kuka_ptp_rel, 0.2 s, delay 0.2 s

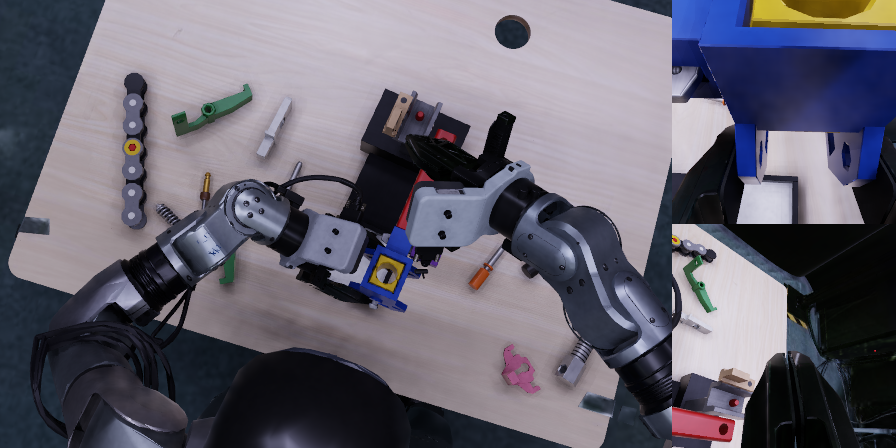R joints -86 -70 63 -16 35 5 30, 319 4 362, 36 82 -46, 72 7 69, 0. L joints -32 40 -31 -5 -16 17 -64, 215 0 174, -10 -87 -48, -100 9 4, 46. Camera 112 11 1082, 16 5 -99, 32 -95 0

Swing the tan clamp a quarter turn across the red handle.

R: PTP_REL {A1 0.93, A2 3.21, A3 -2.19, A4 0.24, A5 1.53, A6 6.42, A7 -2.06}
L: PTP_REL {A1 -1.79, A2 0.31, A3 0.53, A4 4.11, A5 0.06, A6 -2.73, A7 -2.27}
L: GRIP(2.3)
